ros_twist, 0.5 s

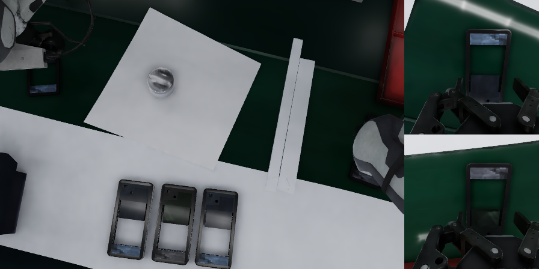R 592 -365 22, 0 0 -100, 12 99 0, 88. L 613 449 22, -4 -1 -100, -32 95 0, 88. Camera 346 -15 898, 20 5 -98, 24 -97 0

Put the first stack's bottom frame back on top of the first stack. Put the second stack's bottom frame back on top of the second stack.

right_twist: {linear: {x: 0.007, y: -0.002, z: -0.023}, angular: {x: 0.00, y: 0.00, z: 0.00}}
right_gripper: {position: 0.088}
left_twist: {linear: {x: 0.002, y: 0.000, z: -0.022}, angular: {x: 0.00, y: 0.00, z: 0.00}}
left_gripper: {position: 0.088}
